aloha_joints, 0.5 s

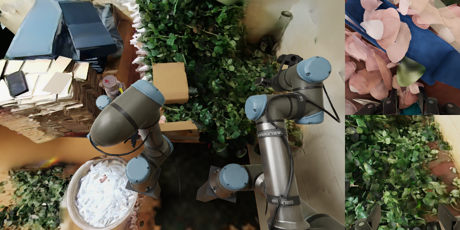R joints -72 -55 -111 -78 84 16, 360 -349 437, 48 -7 -87, -19 -98 -2, 87. L joints -24 -95 -142 -28 78 74, 370 409 19, 22 -8 -97, -35 -94 0, 35. Camera -169 49 1098, 48 3 -88, 7 -100 0
[-0.426, -1.664, -2.486, -0.489, 1.362, 1.288, 0.40, -1.261, -0.953, -1.934, -1.353, 1.461, 0.272, 1.00]

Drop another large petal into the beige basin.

[-0.411, -1.564, -2.463, -0.614, 1.361, 1.303, 0.12, -1.261, -0.953, -1.934, -1.353, 1.461, 0.272, 1.00]
